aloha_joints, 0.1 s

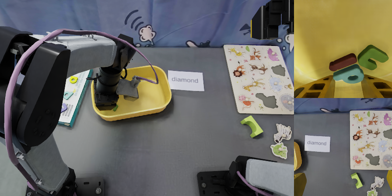R joints -12 76 97 -83 -6 -10, 273 -272 310, 47 0 -88, -1 -100 0, 94. L joints -26 106 63 -55 -12 56, 265 138 20, -4 24 -97, -99 -12 1, 31. Camera -25 33 625, 44 -5 -90, -5 -100 3
[-0.451, 1.858, 1.101, -0.964, -0.202, 0.984, 0.33, -0.214, 1.335, 1.686, -1.446, -0.096, -0.176, 1.00]

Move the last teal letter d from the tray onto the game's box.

[-0.484, 1.822, 1.224, -1.118, -0.194, 0.951, 0.15, -0.214, 1.335, 1.686, -1.446, -0.096, -0.176, 1.00]
